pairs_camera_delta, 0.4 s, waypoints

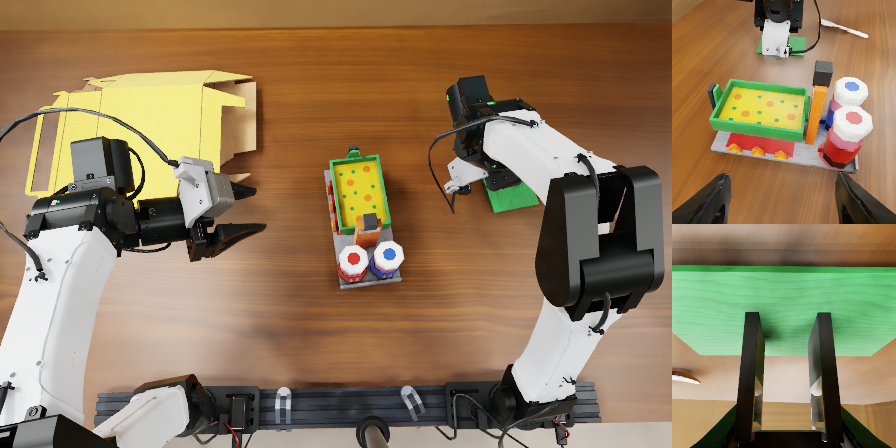R 327 -103 804, 65 10 75, -21 -93 30, 38. L -116 -19 610, 87 -12 47, 29 91 -30, 52. Camera 791, 0 -31 -95

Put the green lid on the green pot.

R: position x=-15 y=-27 z=-54 rotation rx=+4.9 ry=-3.5 rz=+4.6 grip=-11 | L: position x=+0 y=+0 z=+0 rotation rx=+0.0 ry=+0.1 rz=+0.0 grip=-1
